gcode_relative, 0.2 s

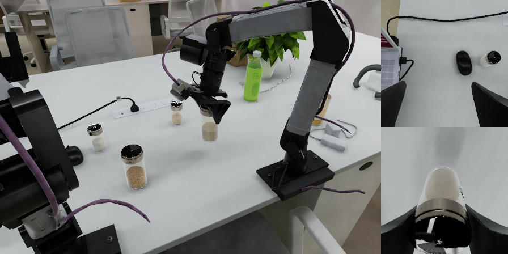R 200 -139 133, -8 29 -95, 99 15 -4, 56. L 273 356 312, 83 1 -56, 2 -100 0, 87. Camera -368 195 560, 74 -35 -58, -43 -90 -1

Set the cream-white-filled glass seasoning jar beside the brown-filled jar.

T1 G91 G1 X-9.3 Y22.3 Z-0.7 A0.0 B-0.2 C8.1 S15.4
